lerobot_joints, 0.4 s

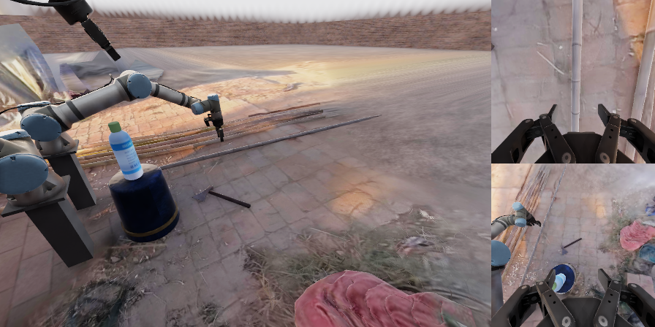R joints -72 -54 -111 -79 84 15, 368 -250 790, 48 2 -88, 4 -100 -1, 88. L joints -79 -165 -43 -57 87 -159, 891 223 202, 8 -2 -100, 18 98 0, 82. Camera 353 -1073 848, 43 74 -52, 86 -50 0
{"right_j1.pos": -72.0, "right_j2.pos": -53.6, "right_j3.pos": -110.8, "right_j4.pos": -79.3, "right_j5.pos": 83.8, "right_j6.pos": 14.5, "right_grip.pos": 100, "left_j1.pos": -79.5, "left_j2.pos": -165.0, "left_j3.pos": -43.1, "left_j4.pos": -56.5, "left_j5.pos": 86.8, "left_j6.pos": -159.2, "left_grip.pos": 94}

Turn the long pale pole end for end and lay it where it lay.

{"right_j1.pos": -72.0, "right_j2.pos": -53.6, "right_j3.pos": -110.8, "right_j4.pos": -79.3, "right_j5.pos": 83.8, "right_j6.pos": 14.5, "right_grip.pos": 100, "left_j1.pos": -79.5, "left_j2.pos": -163.2, "left_j3.pos": -43.7, "left_j4.pos": -57.7, "left_j5.pos": 86.8, "left_j6.pos": -159.2, "left_grip.pos": 100}
